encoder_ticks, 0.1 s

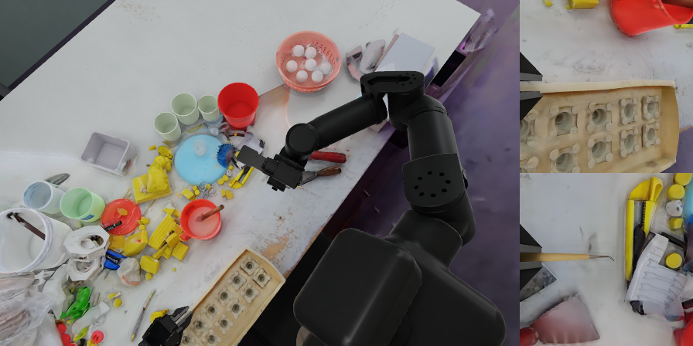R joints -51 -57 76 -120 -138 37 -89, 307 -207 96, 9 -20 -98, 16 -96 21, 8. L joints 23 60 1 -112 5 2 -69, 276 269 86, -5 -64 -77, -100 7 0, 10. Camera 185 52 1071, 18 -23 -96, -78 -62 0
1469,1405,2909,687,473,2465,1031,8,2306,2736,2058,775,2110,2075,1259,10

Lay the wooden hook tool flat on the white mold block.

1416,1301,2917,676,423,2507,1037,0,2306,2736,2058,775,2110,2075,1259,0
